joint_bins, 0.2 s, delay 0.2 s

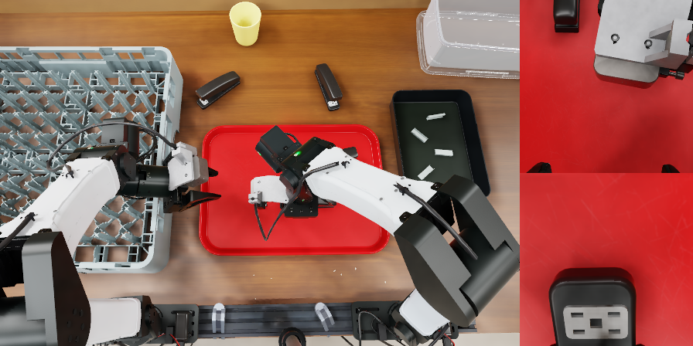R joints 39 107 63 -47 2 -49, 240 -54 30, -1 -3 -100, 100 -3 -1, 29. L joints 5 92 46 -44 59 86, 255 120 119, 7 -86 -51, -99 -12 7, 46. Camera 64 30 785, 31 0 -95, -2 -100 0

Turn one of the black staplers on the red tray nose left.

128 130 127 131 128 128 0 126 133 131 118 130 144 124
